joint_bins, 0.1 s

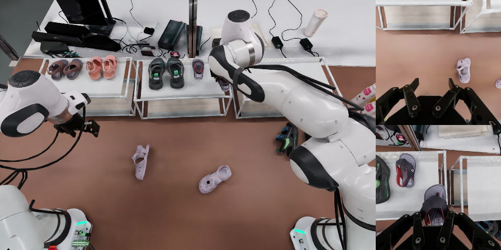R joints 53 39 -31 -71 16 111 20, 645 -138 254, 14 -2 -99, 8 -100 3, 59. L joints -49 -40 32 -155 22 117 -35, 334 438 253, 0 0 -100, 4 -100 0, 83. Camera 6 6 1012, 46 2 -89, 3 -100 0

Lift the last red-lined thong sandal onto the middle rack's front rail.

129 128 127 128 129 128 128 58 128 128 128 128 128 128 128 250
